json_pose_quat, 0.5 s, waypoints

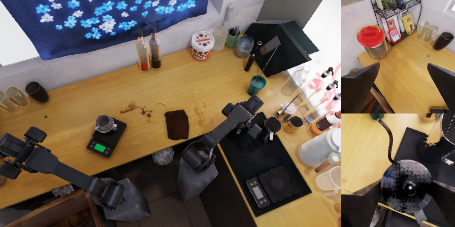R 94 -453 124, 14 -37 -92, -93 -37 1, 72. L 248 461 291, 55 56 -62, 71 -70 -1, 86. Camera -195 17 1143, 40 -15 -90, -36 -93 0
{"right": {"position": [0.094, -0.453, 0.124], "rotation": [0.118, 0.811, -0.548, 0.168], "gripper": 0.072}, "left": {"position": [0.248, 0.461, 0.291], "rotation": [0.170, -0.832, -0.344, -0.400], "gripper": 0.086}}

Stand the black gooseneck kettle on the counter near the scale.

{"right": {"position": [0.248, -0.423, 0.144], "rotation": [0.074, 0.919, -0.337, 0.192], "gripper": 0.030}}
